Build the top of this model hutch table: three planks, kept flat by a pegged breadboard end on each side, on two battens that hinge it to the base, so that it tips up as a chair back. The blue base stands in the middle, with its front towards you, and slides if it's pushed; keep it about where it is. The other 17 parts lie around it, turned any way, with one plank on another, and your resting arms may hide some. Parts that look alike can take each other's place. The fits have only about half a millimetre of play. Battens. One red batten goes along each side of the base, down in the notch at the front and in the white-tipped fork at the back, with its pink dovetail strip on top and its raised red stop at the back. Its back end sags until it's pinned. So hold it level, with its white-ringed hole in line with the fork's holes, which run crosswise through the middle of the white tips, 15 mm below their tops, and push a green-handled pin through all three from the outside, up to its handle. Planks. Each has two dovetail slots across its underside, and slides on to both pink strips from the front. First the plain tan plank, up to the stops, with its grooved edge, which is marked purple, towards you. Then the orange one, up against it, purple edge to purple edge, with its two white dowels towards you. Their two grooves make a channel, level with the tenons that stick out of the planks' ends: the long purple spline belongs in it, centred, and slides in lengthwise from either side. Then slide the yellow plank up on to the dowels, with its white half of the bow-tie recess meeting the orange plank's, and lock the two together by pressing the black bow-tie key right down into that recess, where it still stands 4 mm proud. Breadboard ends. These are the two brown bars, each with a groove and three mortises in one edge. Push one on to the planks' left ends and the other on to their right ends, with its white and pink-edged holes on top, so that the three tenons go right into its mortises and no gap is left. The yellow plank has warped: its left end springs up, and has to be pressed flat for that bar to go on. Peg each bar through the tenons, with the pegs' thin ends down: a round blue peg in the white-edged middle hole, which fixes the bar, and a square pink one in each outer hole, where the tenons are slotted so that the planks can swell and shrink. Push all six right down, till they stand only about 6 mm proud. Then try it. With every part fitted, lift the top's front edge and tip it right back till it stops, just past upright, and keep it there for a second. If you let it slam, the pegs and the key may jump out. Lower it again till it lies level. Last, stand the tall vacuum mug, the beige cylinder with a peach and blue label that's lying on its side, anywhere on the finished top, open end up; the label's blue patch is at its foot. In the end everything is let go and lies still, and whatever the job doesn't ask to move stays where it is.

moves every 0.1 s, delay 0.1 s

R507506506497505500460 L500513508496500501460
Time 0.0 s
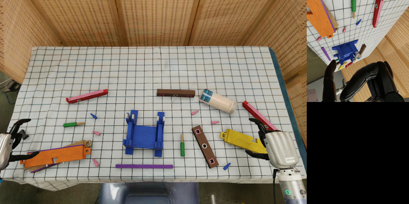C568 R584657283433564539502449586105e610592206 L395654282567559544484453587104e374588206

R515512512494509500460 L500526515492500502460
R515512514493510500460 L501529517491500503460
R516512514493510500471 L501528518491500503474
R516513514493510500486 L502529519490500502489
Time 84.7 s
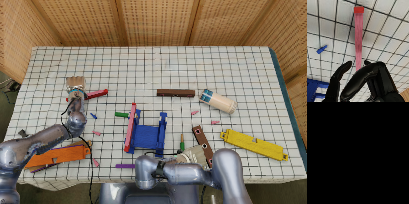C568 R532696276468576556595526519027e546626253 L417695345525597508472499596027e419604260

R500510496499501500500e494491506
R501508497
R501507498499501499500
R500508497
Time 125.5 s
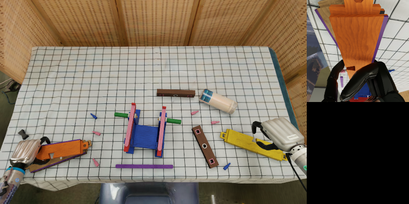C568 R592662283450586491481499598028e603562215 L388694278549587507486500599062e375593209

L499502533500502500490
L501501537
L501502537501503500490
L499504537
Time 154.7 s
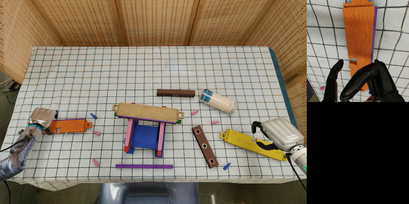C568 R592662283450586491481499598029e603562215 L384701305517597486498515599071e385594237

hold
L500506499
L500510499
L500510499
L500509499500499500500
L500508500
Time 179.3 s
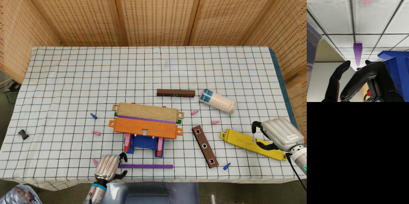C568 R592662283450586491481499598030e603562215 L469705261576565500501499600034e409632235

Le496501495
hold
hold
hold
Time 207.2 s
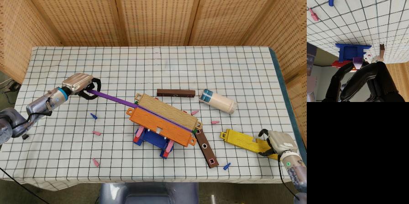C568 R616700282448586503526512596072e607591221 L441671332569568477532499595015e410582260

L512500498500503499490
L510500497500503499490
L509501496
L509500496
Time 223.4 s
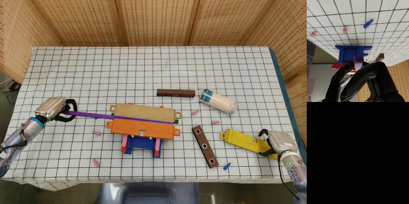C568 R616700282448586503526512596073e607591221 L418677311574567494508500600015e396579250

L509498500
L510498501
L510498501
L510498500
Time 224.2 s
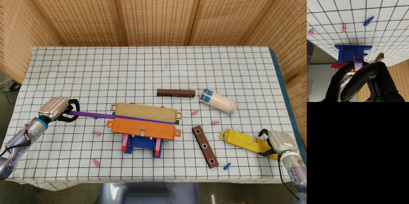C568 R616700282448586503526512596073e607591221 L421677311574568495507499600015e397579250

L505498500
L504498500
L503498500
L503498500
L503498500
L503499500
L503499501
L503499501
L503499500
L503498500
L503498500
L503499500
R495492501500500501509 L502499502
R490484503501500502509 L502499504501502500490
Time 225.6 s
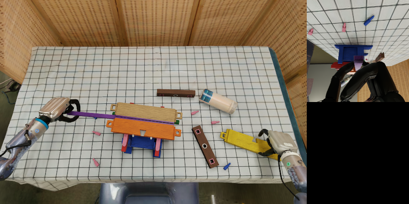C568 R615699282448585503526513596074e607590221 L422677311574567495508499600015e397579251

R479483505502500504507 L502499505
R469487506503500506505 L501499505500502500490
R469491505503500506500 L500499504
R470491504503500506500 L499499503
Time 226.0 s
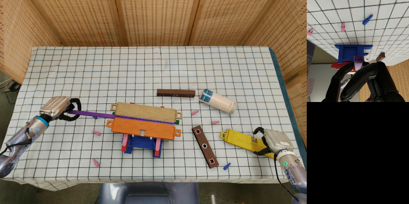C568 R605694283442581505525512596078e607586221 L422676312574567493510499599015e397579251

R468491505503501506500 L499499502
R466491506503500506500 L499499501
R465491505503500507500 L499499501
R464492504503500507500 L499499501
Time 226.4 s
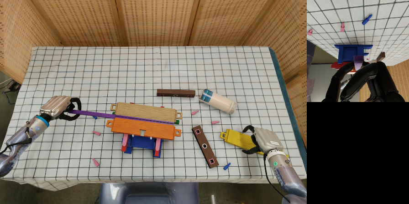C568 R592691285436576508524510596078e607586222 L422676312574567493510499599015e397579251

R463493505503500508500
R463492505503500508500
R463491505503500507500
R464492505503500507500
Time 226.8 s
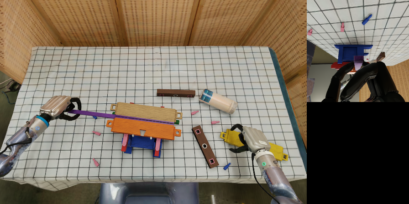C568 R578688286428569511523509597078e607588223 L422676313574567493510499599015e397579251

R464492505503500507500
R464492504502500507500
R464491504502500507500
R465492504503500507500
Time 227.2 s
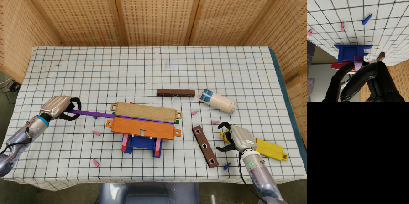C568 R565685287423563512522508597078e606591225 L422676313574567493510499599015e397579251

R464492505503501507500
R465492504503501507500
R464492505503500507500
R464493504503500507500
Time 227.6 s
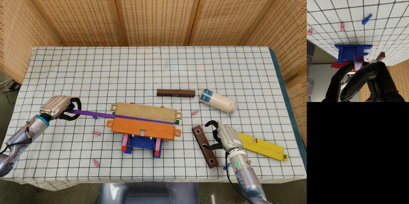C568 R551683288418555515522507597078e604598228 L422676313574567493510499599015e397579251

R465493504503500507500
R465493504502500507500
R467494504502500506500
R471494504502500506500e492520502
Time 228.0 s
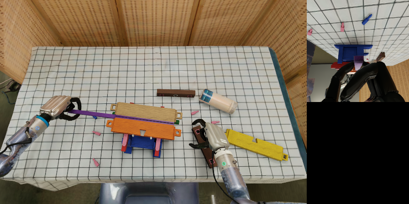C568 R537680290413546516521505598078e601605231 L422676313574567493510499599015e397579251

R478496503502501505500e493517500
R490504501501501503500
R497510501
R501511500
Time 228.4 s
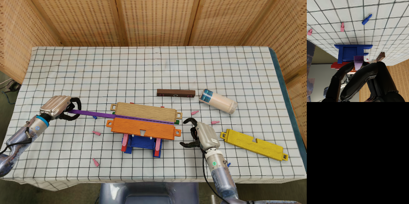C568 R530681291411541518522504598078e598612232 L422676313574567493510499599015e397579251

R497507500
R495505500
R494504501
R495502502
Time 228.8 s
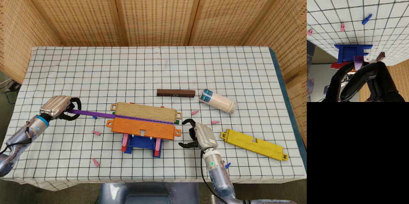C568 R529683291411541518521505598078e597614232 L422676313574567493510499599015e397579251

R494500502
R496499501
R496500501
R496500501
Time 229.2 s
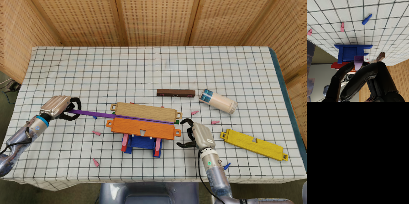C568 R527683291411541518521505598078e595616233 L422676313574567493510499599015e397579251

R497499501
hold
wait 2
R499499502 L503500500
R499498504 L507500500
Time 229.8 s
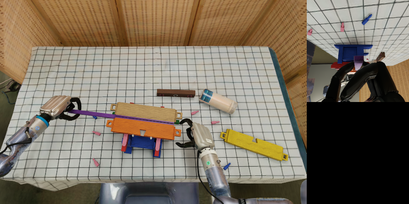C568 R527683291411541518522505597078e595616233 L422676313574567493510499599015e397579251

R499498503 L509500500
R499498502 L512499499
R499499502 L513499499
R499499502 L515500499
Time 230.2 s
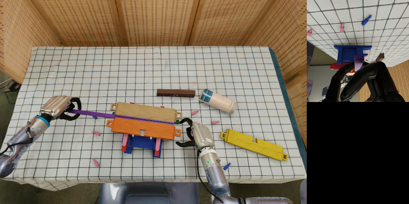C568 R527683292411541518522505597078e595616234 L422676313572569494509499600015e398579251

R499498501 L518500498500502498490
R498498501 L519500498500502497490
R498499501 L518499497500502497490
L517499497500503497490
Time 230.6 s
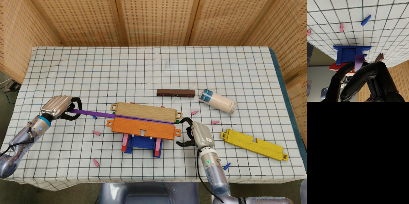C568 R527683292411542518522505597078e595616234 L423676313572569495508499600015e398578252

L516499498499503497490
L516499498499503497490
L515500497499503497490
L515500497500503497490
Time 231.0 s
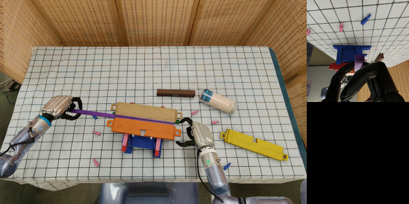C568 R527683292411542518522505597078e595616234 L424676313572569495508499600015e398578252

R498499500 L515500497500502498490
R498499500 L514500497499502498490
R498499500 L514500497499502497490
R498499500 L514500497499503497490
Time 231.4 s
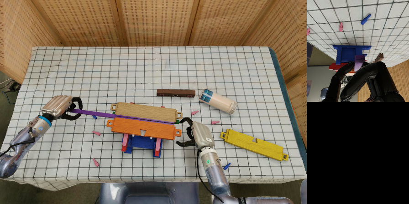C568 R527683292411542518522505597078e595616234 L424676313572569495508499600015e398578252

L514500497500503497490
L514500497500503498490
L514500497499502498490
L514501497499502498490
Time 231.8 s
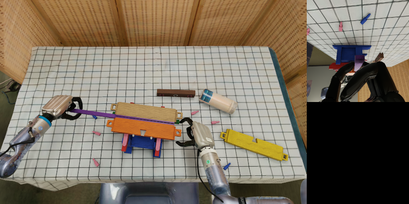C568 R527683292411542518522505597078e595616234 L424676313572569495508498600015e398579252

L514500497499502497490
L514500497499503497490
L514500497499503497490
L513501496500503498490
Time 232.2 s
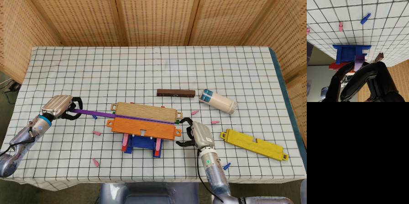C568 R527683292411542518522505597078e595616234 L424676313573569495508499600015e398578252

L513501496500502498490
L513501496499502498490
L513501496499502497490
L513500497499502497490
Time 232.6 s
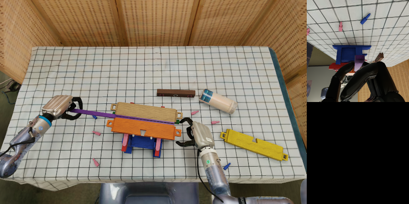C568 R527683292411542518522505597078e595616234 L424676313572569495508498600015e398579252

L507500498499502498490
L503499499499502498490
L499499499
R498499500 L497499499
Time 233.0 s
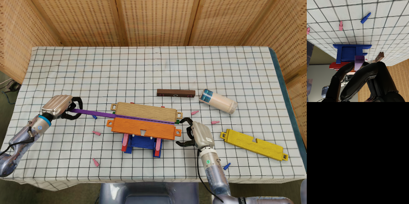C568 R527683292411542518522505597078e595616234 L424676313574568494509499600015e398579252

R498499500 L498499500
L500499500
L503498501
L506498501
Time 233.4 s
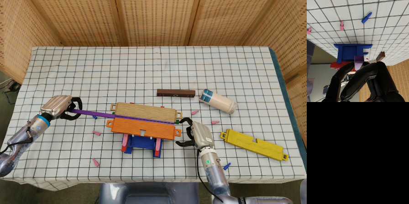C568 R527683292411542518522505597078e595616234 L424676313574567493510499599015e398579251

L508498501
L510498500
L510498500
L510498500
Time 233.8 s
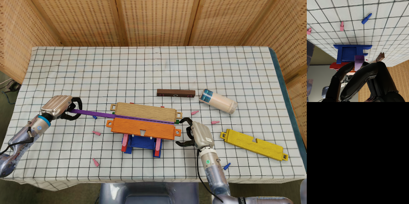C568 R526683292411542518522505597078e595616234 L424676313573569494509500600015e398578252

L510498500
L510498500
L510498501
L510498501
L510498500
L510498500
L510498500
L510498500
L510498500
L510498500
L510498500
L507499499501502498514
L505500498500501498500
L505499498500501498496
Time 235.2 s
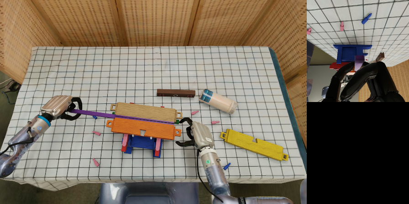C568 R526683292411541518522505597078e595616234 L424675313573568494509499600016e398578252

L503502497499500500492
L504505495
L508505496
L507505496
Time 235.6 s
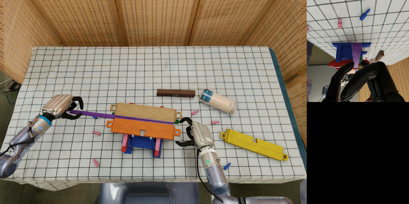C568 R526683292411541518522504598078e595616234 L426674313574568495509497600015e398578252

L506505495
L507506494
L506505495
L507506495
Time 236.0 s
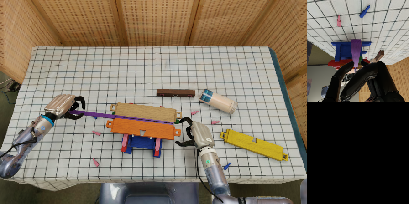C568 R526683292411541518522504598078e595616234 L428674313574567495509497600015e399578252

L508506495
L507505494
L503505495
L501505496
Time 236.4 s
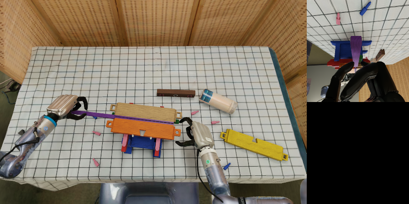C568 R526683292411541518522504598078e595616234 L430674313574567495509497600015e399578253

L501505496
L501505496
L500505496
L501504496
L501503497
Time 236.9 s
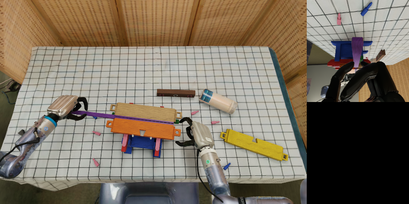C568 R526683292411541518522504598079e595616234 L430675312574567494509498600015e399578253

L500502498
hold
hold
hold
L495491499500501501540
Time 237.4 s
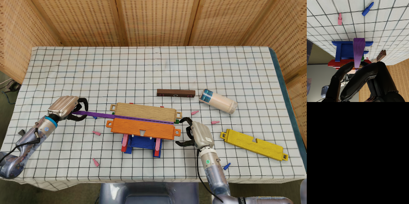C568 R526683292411541518522504598079e595616234 L430675312574567494510499600015e399576252

L491481498500502503540
L480477497500504509529
L472479495499505513514
L473484495499503512507
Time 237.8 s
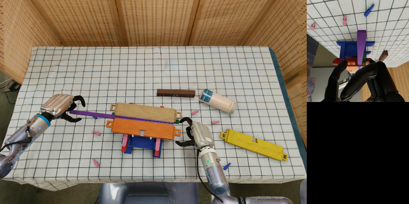C568 R526683292411541518522504598079e595616234 L425669310568573490514501599051e399570251

L472493495499503512500
L468500493498505514500
L470502494498504512500
L476507496499503510500
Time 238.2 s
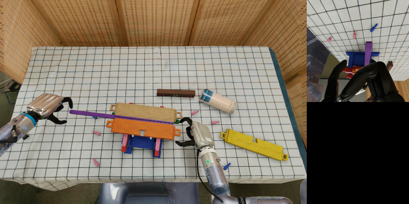C568 R526683292411541518522504598079e595616234 L413667307553583484519506598053e400563248

L481512496499503509500
L484514495499502507500
L486512495499502506500
L489509496499502505500
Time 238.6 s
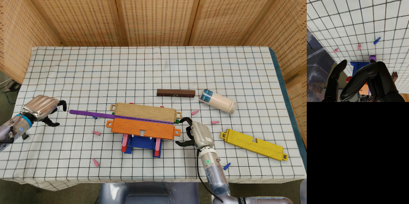C568 R526683292411541518522504598079e595616234 L405672305541589481522510597053e400564249

L491507498499501504500
L494504498
L497505499
L498507500
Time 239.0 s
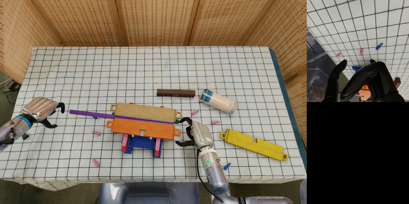C568 R526683292411541518522504598079e595616234 L403674305538590480523512597053e400565249

L500508500
L500505501
L501504502
L501504502
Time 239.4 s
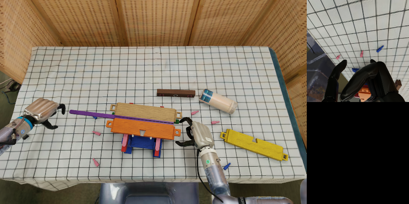C568 R526683292411541518522504598079e595616234 L403677305538590479522513597053e400567250

L501503501
hold
hold
hold
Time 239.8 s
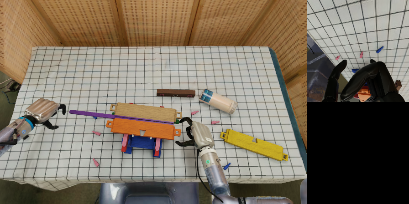C568 R526683292411541518522504598079e595616234 L403677305538590480522512597053e400568250

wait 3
L507500500
L514499499501501500500
L517499498
L513499498
L512499499
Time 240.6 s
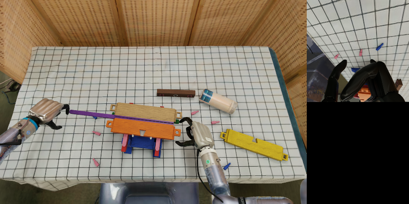C568 R526683292411541518522504598079e595616234 L407677305537591480523511597053e400568251

L514499499
L512499499
L511499498
L510500498
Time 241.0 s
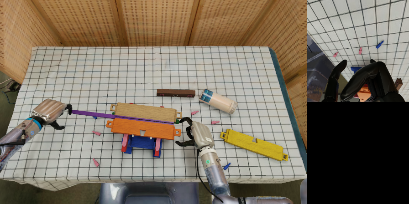C568 R526683292411541518522504598079e595616234 L409677304537591481523511597053e402567252

L512499499
L513499499
L513500498
L508500498
